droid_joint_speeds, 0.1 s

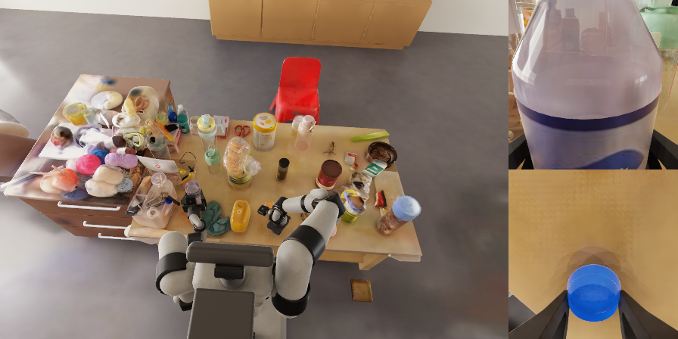R joints -66 24 -112 -77 78 35 3, 325 -154 34, -1 0 -100, 82 -58 -1, 35. L joints 30 2 8 -100 -1 -20 -2, 469 258 87, 99 17 -1, 17 -99 1, 66. Camera -165 -45 1263, 56 1 -83, 5 -100 2

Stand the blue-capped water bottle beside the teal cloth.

[0.06, -0.03, 0.00, 0.06, -0.02, -0.02, 0.00, 1.00, -0.02, -0.01, 0.00, 0.07, 0.00, -0.05, 0.00, 0.72]
